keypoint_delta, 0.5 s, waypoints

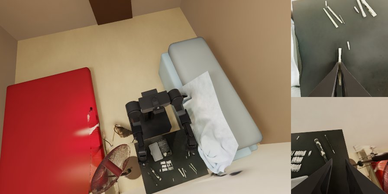R -9 1500 -115, 13 58 -80, -99 3 -14, 33. L 455 1553 31, 3 86 -50, -100 2 -4, 6. Camera 1591, 0 92 38, 100 0 0

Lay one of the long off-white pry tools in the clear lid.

R500500500504500501495500499 L498474496507493489498492488
